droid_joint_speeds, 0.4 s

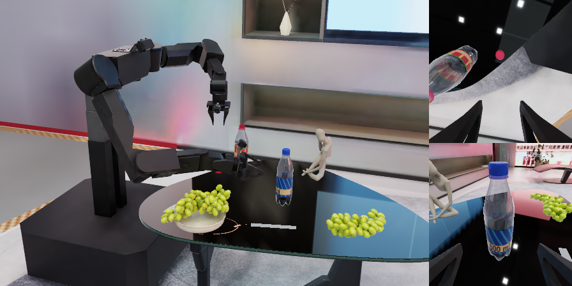R joints -34 11 63 -74 -39 -30 2, 562 22 156, 91 37 -17, 38 -93 -1, 89. L joints 80 -65 -101 119 72 -19 -74, 304 270 240, -1 0 -100, -96 -27 1, 44. Camera 996 -1664 893, -32 88 -34, 94 35 0

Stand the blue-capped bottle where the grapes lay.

[-0.20, -0.32, -0.04, 0.81, -0.13, 0.33, -0.32, 0.10, 0.00, 0.00, 0.00, 0.00, 0.00, 0.00, 0.00, 0.54]
